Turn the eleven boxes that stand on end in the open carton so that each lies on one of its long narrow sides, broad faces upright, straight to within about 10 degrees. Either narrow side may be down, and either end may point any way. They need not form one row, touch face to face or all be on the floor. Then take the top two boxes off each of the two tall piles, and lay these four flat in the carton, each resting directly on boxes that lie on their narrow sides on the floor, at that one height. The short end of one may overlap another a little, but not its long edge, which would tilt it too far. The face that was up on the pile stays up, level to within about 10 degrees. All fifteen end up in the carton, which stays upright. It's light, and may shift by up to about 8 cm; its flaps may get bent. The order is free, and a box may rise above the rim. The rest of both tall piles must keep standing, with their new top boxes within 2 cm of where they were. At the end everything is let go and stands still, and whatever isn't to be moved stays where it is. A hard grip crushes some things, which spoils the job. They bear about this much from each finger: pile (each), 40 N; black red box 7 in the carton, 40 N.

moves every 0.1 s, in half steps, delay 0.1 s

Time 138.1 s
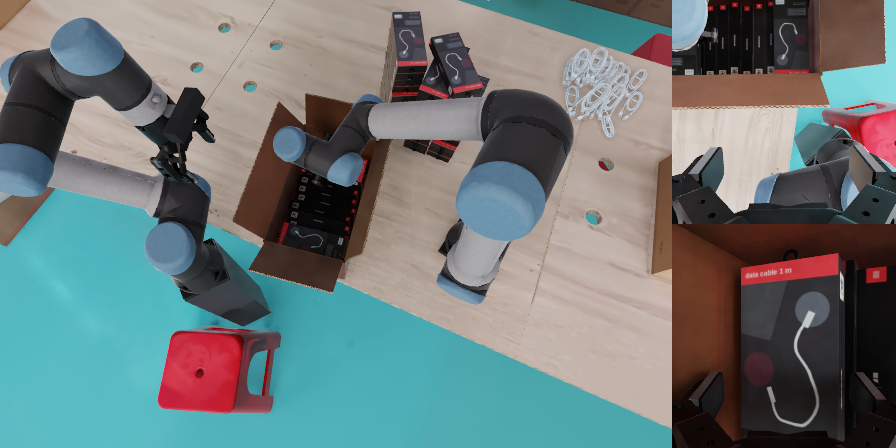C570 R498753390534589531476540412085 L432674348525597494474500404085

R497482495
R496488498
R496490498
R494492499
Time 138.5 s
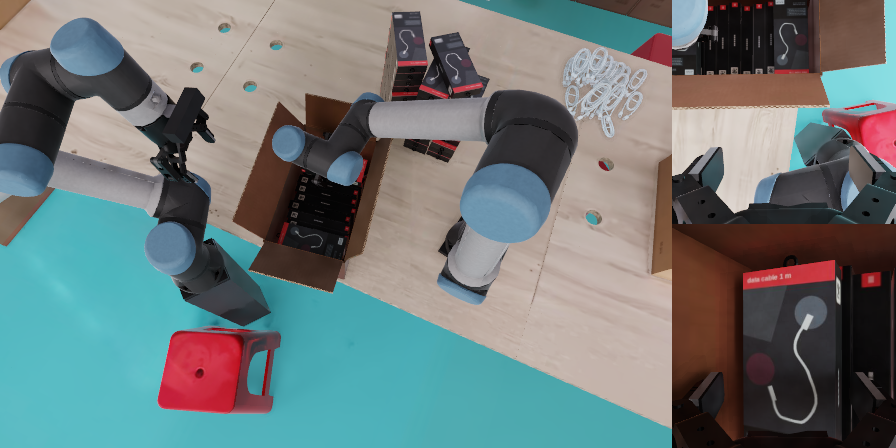C570 R498751389534589531476540412085 L432674348525597494474500404085

R496492498
R497494499
hold
hold
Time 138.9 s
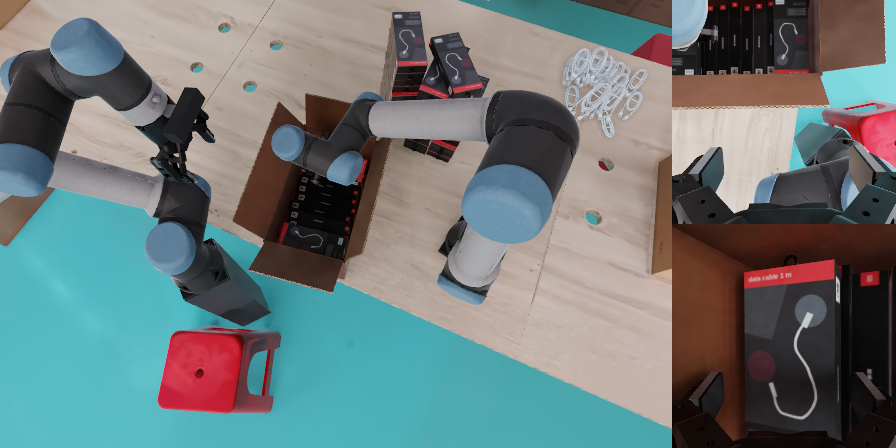C570 R497750389534589531475540412085 L432674348525597494474500404085

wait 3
R500490500496500501500
R498456497488498504500
R499406491475498510500
R505348482464498518500
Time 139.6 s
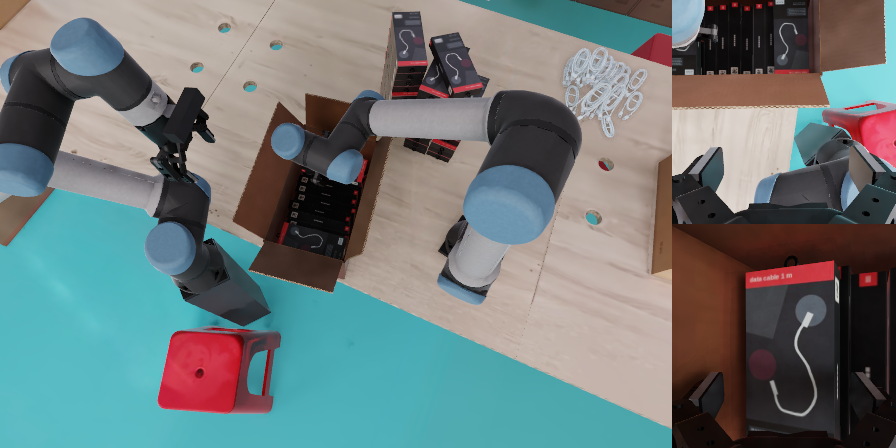C570 R497748389533590529475538411085 L432674348525597494474500404085

R514294468455498526500
R527258452451498531500
R526304457462498526500
R535304444463496528500
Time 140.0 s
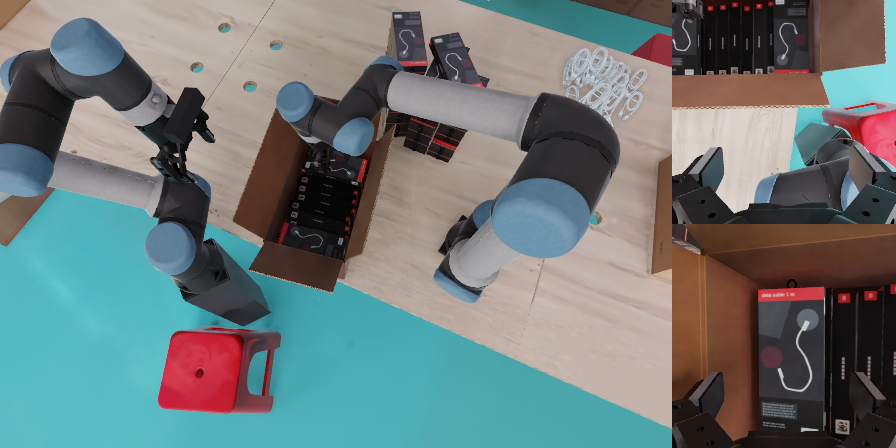C570 R498727386525596514474520406085 L432674348525597494474500404085

R538322442468496527500
R534352447474496523500
R526394460483498517500
R517434476488500511500
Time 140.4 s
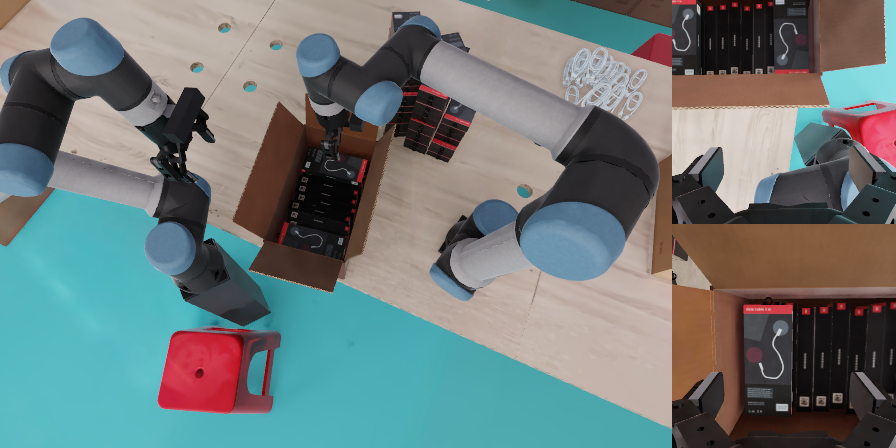C570 R502705379514599501474504404085 L432674348525597494474500404085

R511466488495500506500
R507484495
R504492499
R503496501
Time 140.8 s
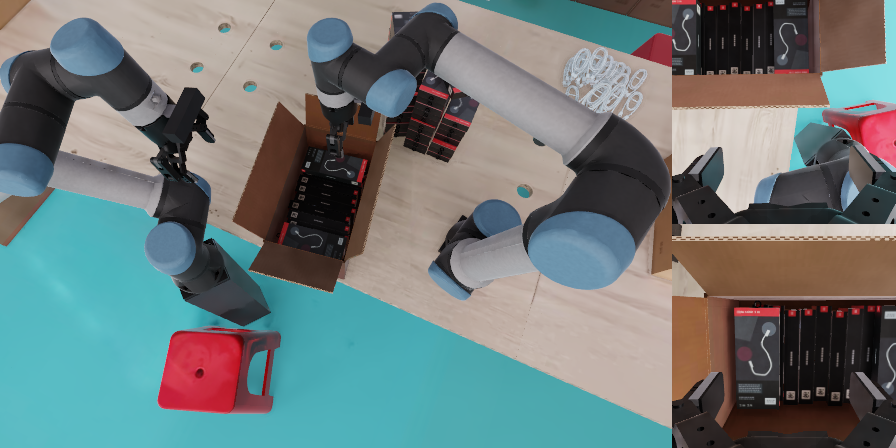C570 R503699376510599497474500403085 L432674348525597494474500404085

hold
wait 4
R502502510499504498500
R514500534499512498500
R534496571498526497500
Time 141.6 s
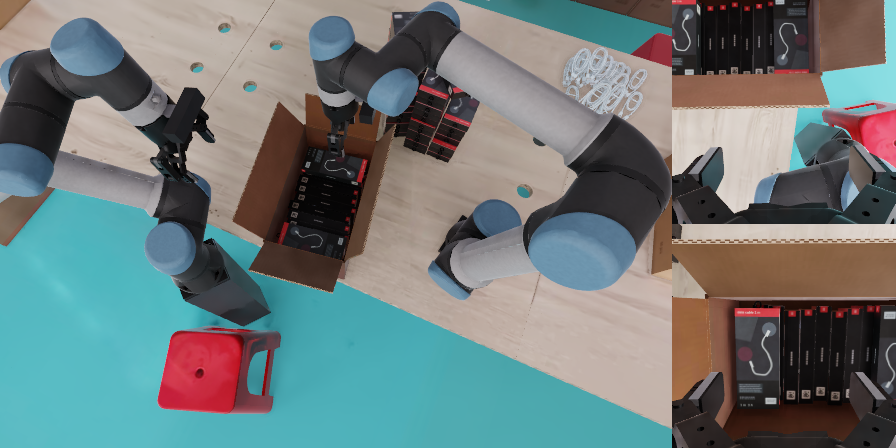C570 R504699377510599497474500404085 L432674348525597494474500404085

R561492613497542495500
R593488652495558493500
R628486681494572492500
R662484699493582490500
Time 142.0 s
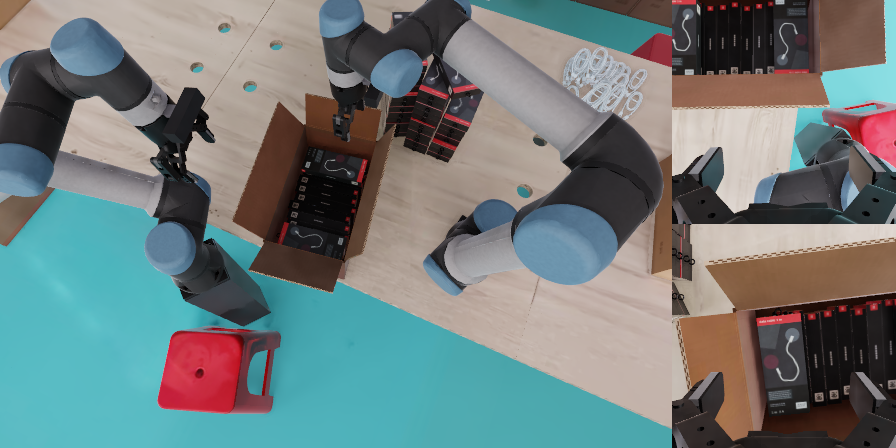C570 R510698389511599494459499409085 L432674348525597494474500404085

R637488656494566492500
R660486654494572492500
R680484648493576493500
R709482647492584491500
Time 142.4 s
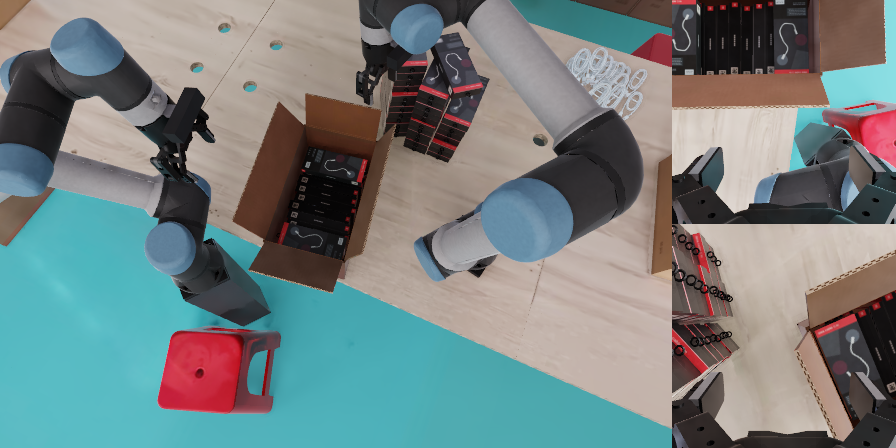C570 R528696410512599489434499425085 L432674348525597494474500404085

R671486613493566493500
R681486601491568494500
R682488583492564496500
R682488573492564496500
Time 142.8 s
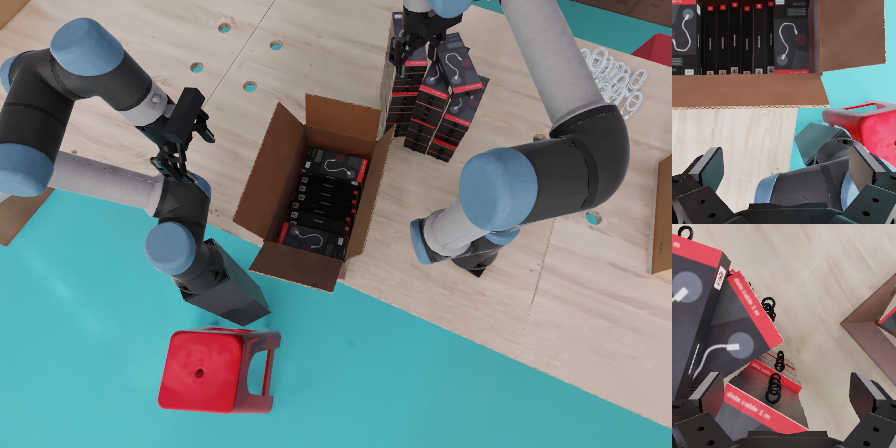C570 R550694425510598482414499449085 L432674348525597494474500404085

R669490558492558496500
R632492540493546497500
R589496523496530498500
R552498512497518499500
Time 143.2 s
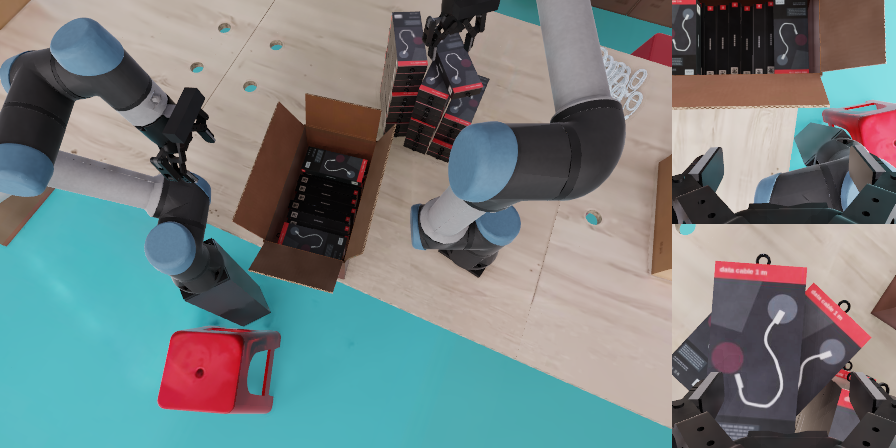C570 R569692433506597478404500471085 L432674348525597494474500404085

R526500506499508498500
R512502504
R505502504
hold
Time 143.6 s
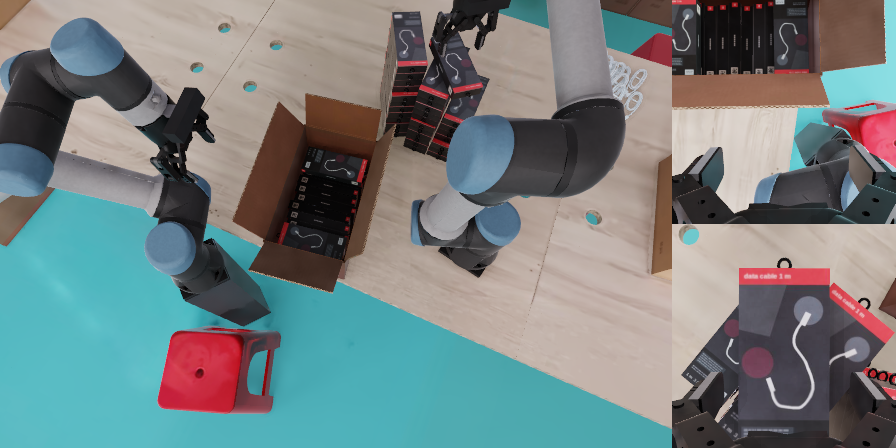C570 R574692434506597477403500476085 L432674348525597494474500404085

hold
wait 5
R499512498
R501524497
R501536497
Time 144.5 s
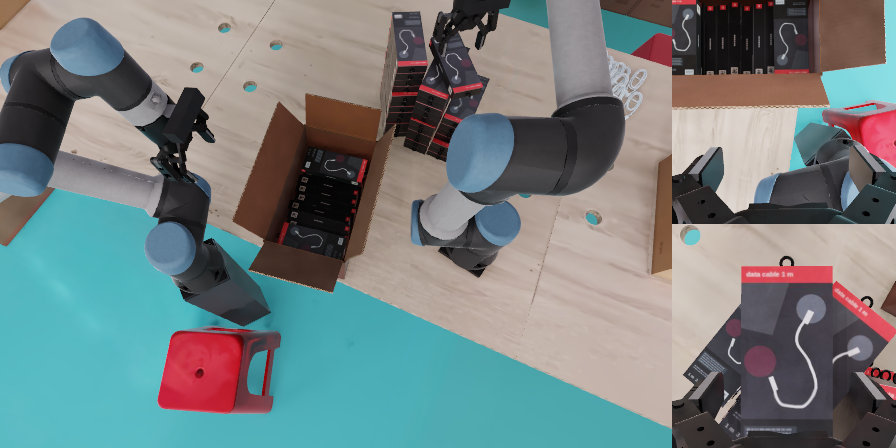C570 R574692434506597476403500476085 L432674348525597494474500404085

R501544494
R501548494
R501548494
R501546494
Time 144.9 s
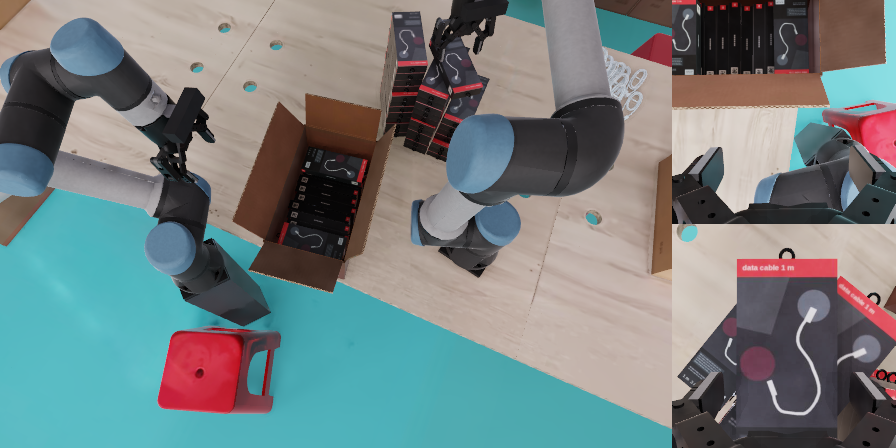C570 R574697434506597477403500476085 L432674348525597494474500404085

R501536494
R501528494
R502520496
R502514496498500501470
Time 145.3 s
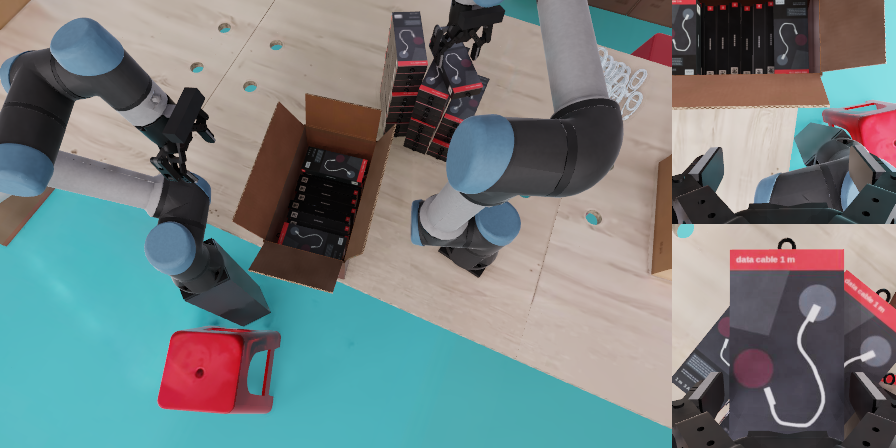C570 R574701434506597477403500476085 L432674348525597494474500404085

R502510496498500501470
R502506496498500501470
R501506497
R501504497500500500478
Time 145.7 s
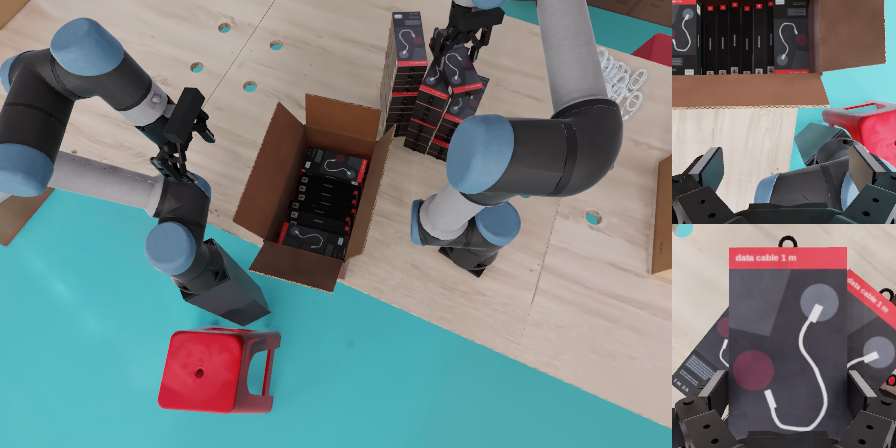C570 R575702434506597476403500476074 L432674348525597494474500404085

R501502497500500500485
R501490497500500500485
R501476497500500500485
R501464497
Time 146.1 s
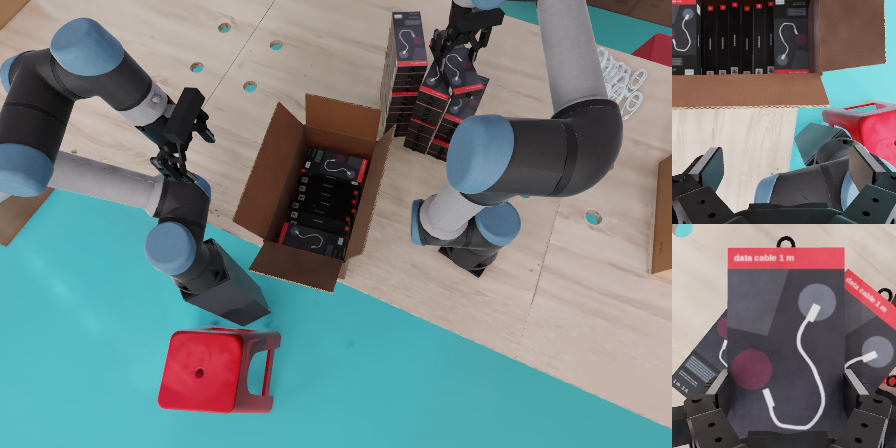C570 R575702434506597476403500476069 L432674348525597494474500404085

R499454498
R500448500
R500446500
R500450500
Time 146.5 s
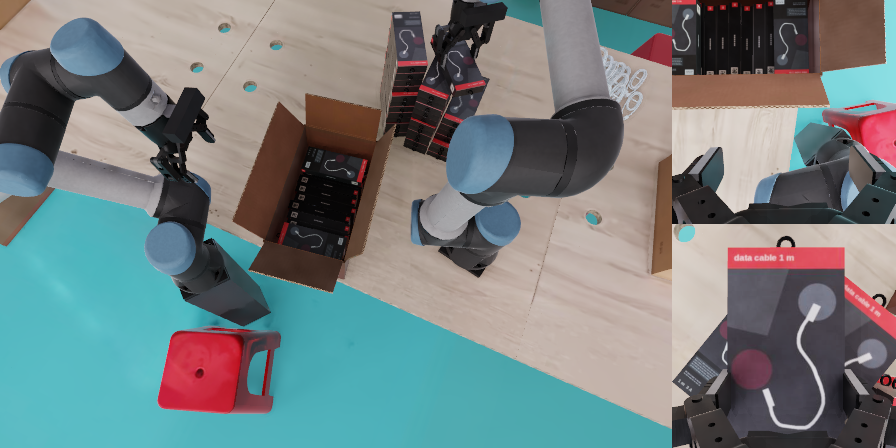C570 R575698433506597476403500476069 L432674348525597494474500404085

R500462500
R498474501
R498482501
R498488501
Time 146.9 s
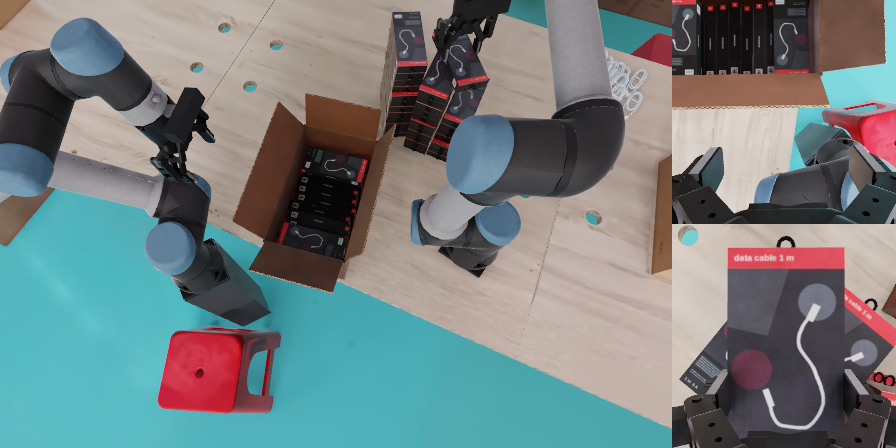C570 R575694433506597476403500476069 L432674348525597494474500404085

R498490501
R498492501
R498494501
R500496500
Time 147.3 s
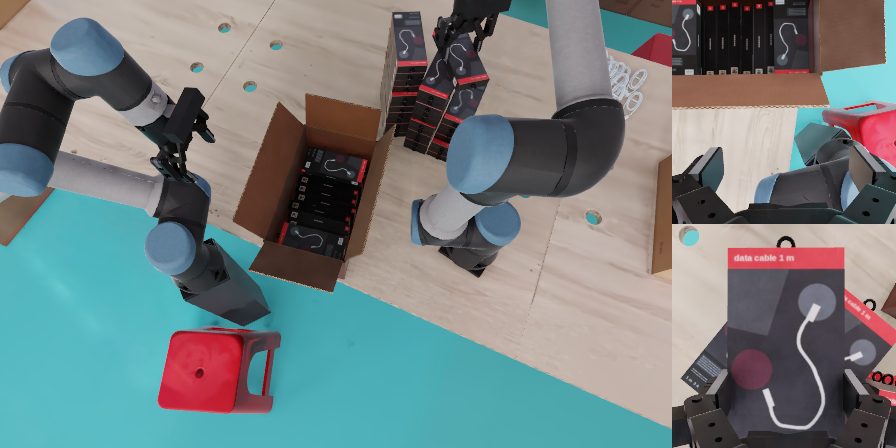C570 R575693433506597476403500476069 L432674348525597494474500404085

hold
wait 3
R492500498500496500490
R465500492500490500490
R427502482500478500490
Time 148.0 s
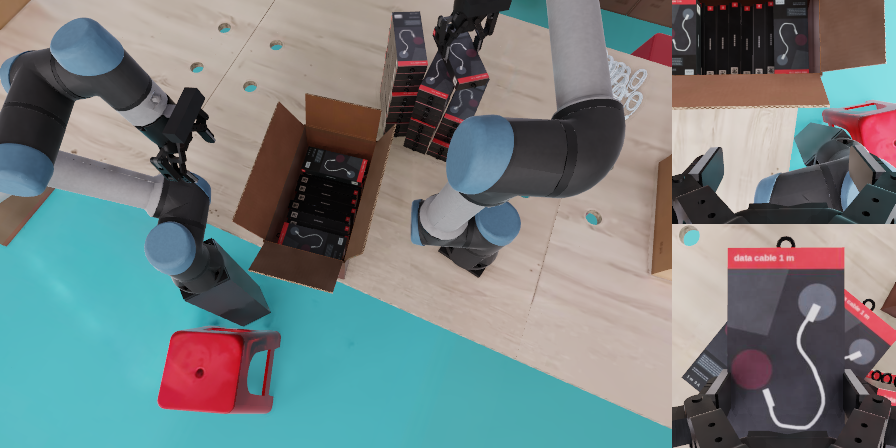C570 R574693433506597476403500476069 L432674348525597494474500404085

R381502465500464500490
R338502445500448500490
R301504419500436500490
R273504390500424500490
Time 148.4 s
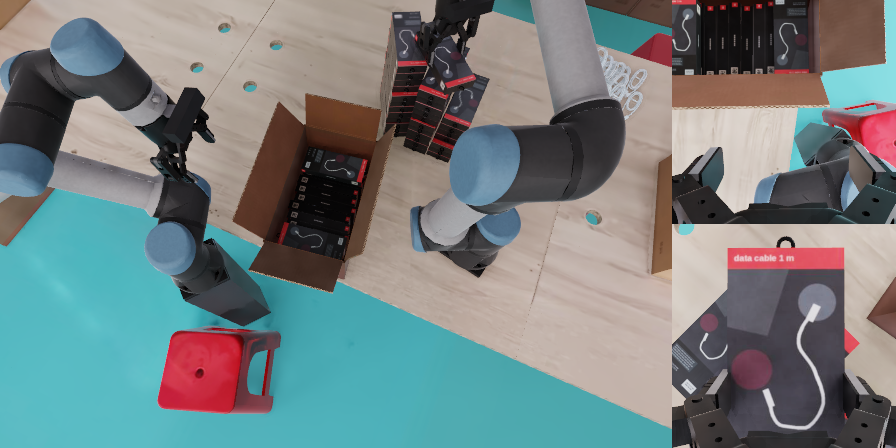C570 R562693430509597477407500463069 L432674348525597494474500404085

R319504407500438500490
R313504381500434500490
R312504358500428500490
R303506325500422500490
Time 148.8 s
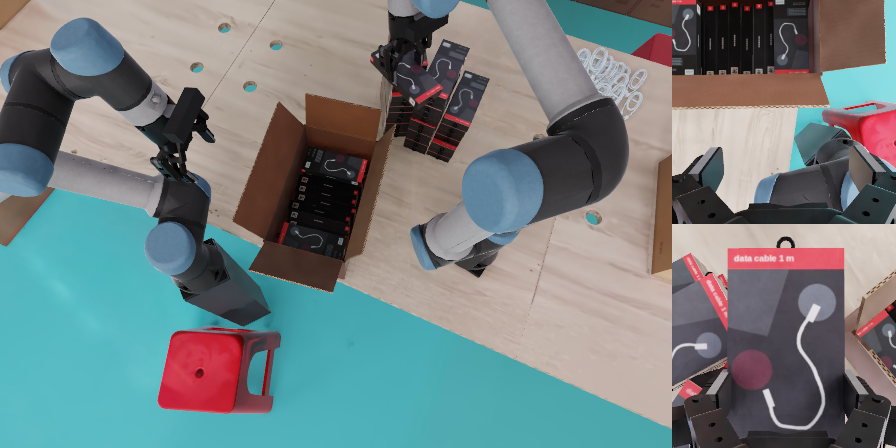C570 R538693417515597481421500439069 L432674348525597494474500404085

R346506354500436500490
R353506337500434500490
R368506326500434500490
R376504313500434500490
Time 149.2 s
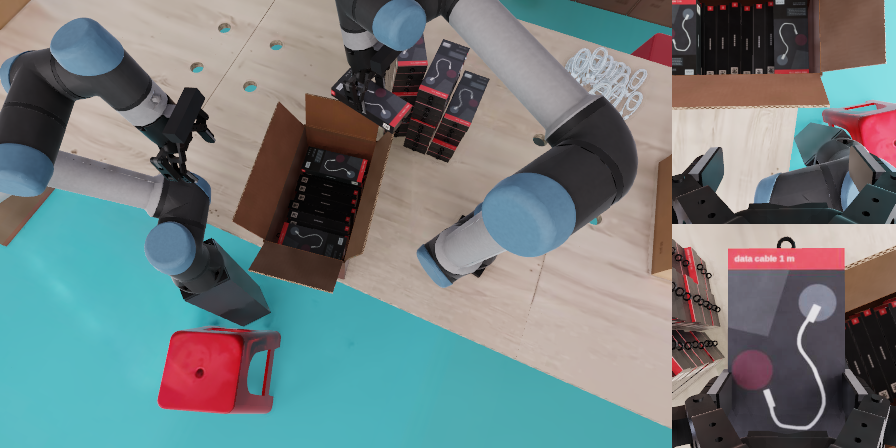C570 R517693398519597486442500418068 L432674348525597494474500404085

R390504313500436500490
R412504335500444500490
R437504373500458500490
R460504418500472500490
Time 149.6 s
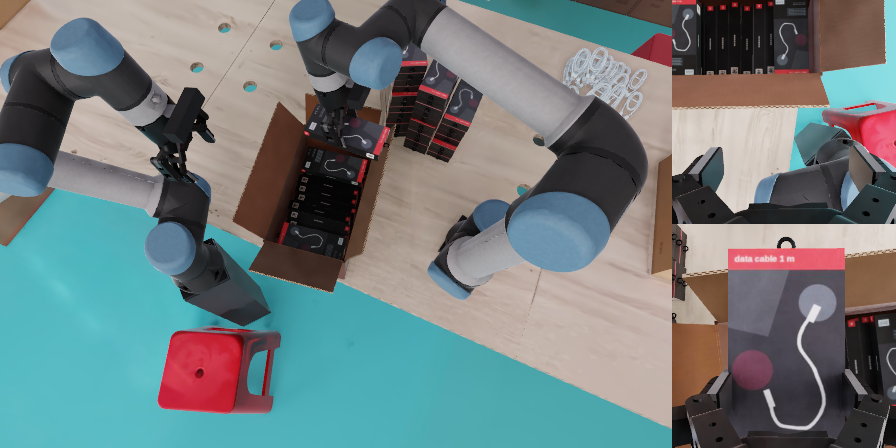C570 R504693376522597491465500406068 L432674348525597494474500404085

R477504453500484500490
R489504476500492500490
R493502490
R495502496
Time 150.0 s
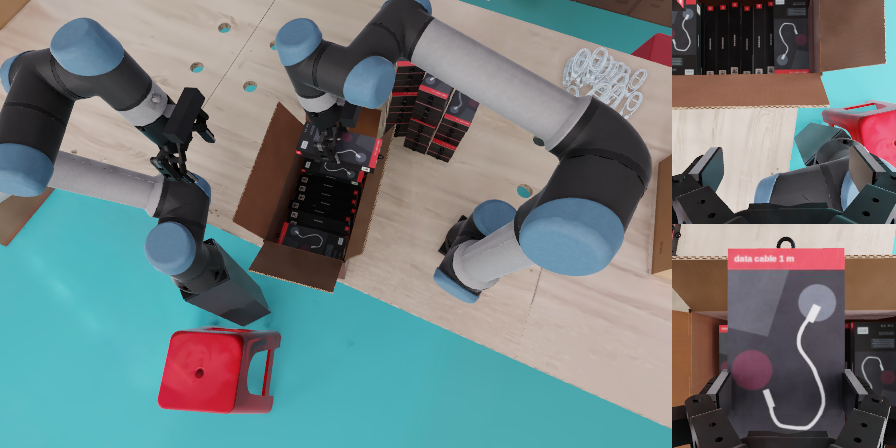C570 R500694368523597493474500404069 L432674348525597494474500404085

R497502499
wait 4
R495516503
R481556511
R466614518
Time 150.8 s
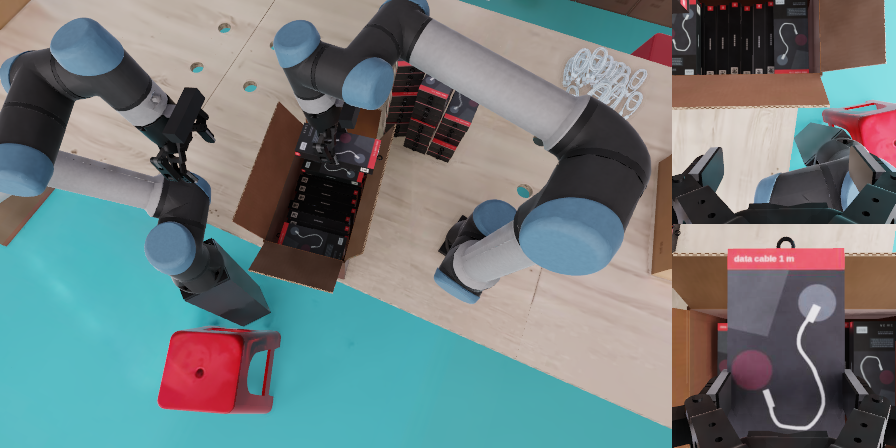C570 R499694368523597493474500403069 L432674348525597494474500404085

R454678522499500498490
R452732519
R461764510498500497490
R475712503
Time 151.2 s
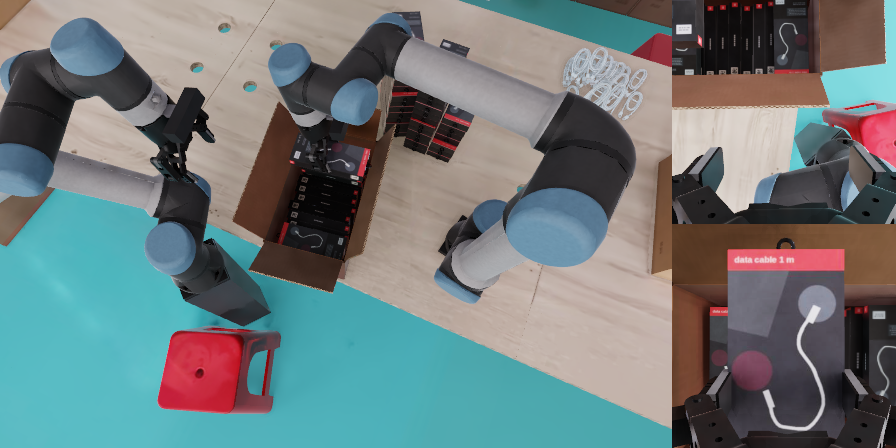C570 R494712371523597493474500403069 L432674348525597494474500404085

R488708494
R501684487
R507652485
R508608487
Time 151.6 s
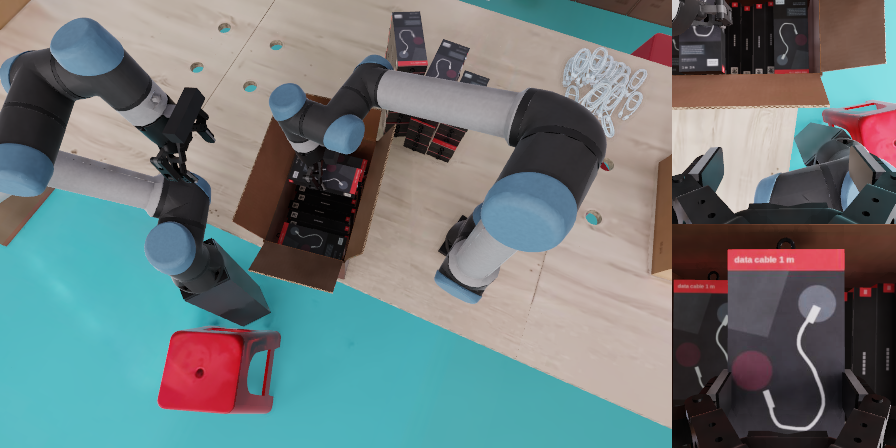C570 R491738371524597493474499403069 L432674348525597494474500404085

R509568489
R507538493
R505520494
R507510495
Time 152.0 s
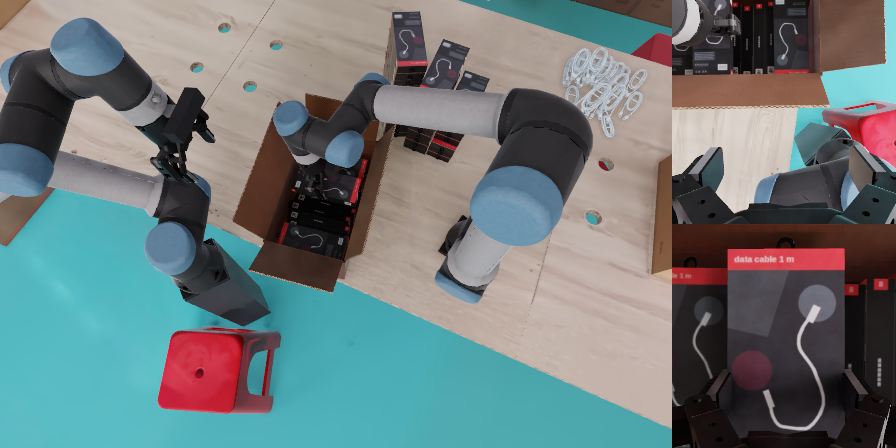C570 R492747371524597493474499403069 L432674348525597494474500404085

R505506497
R505504497
R503502498
hold
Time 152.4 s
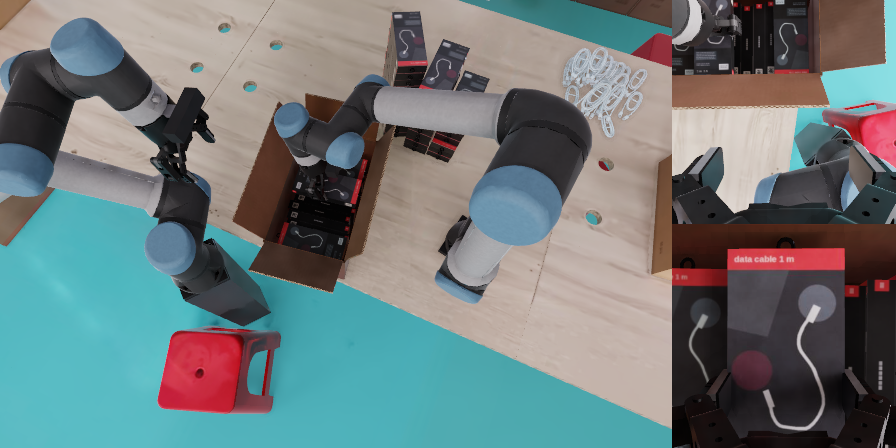C570 R492748370524597493474499403069 L432674348525597494474500404085

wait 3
R498510501
R498522501
R496534501
R496542501
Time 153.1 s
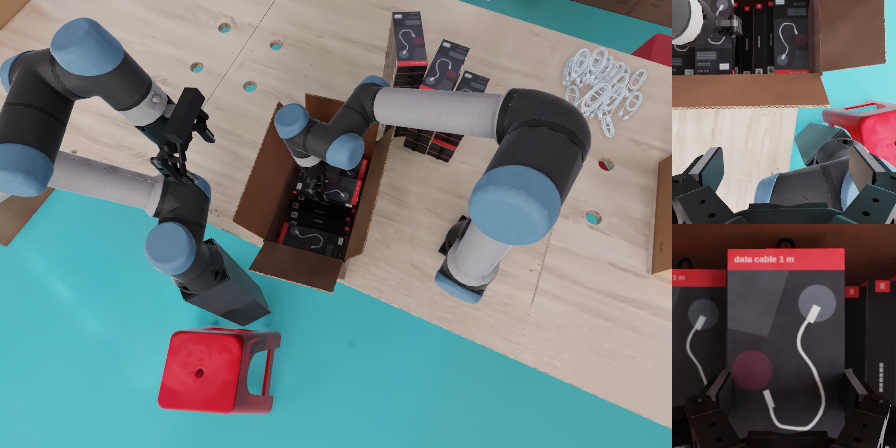C570 R492750370524597493474499403069 L432674348525597494474500404085

R496544501
R496538501
R498528508
R501518516
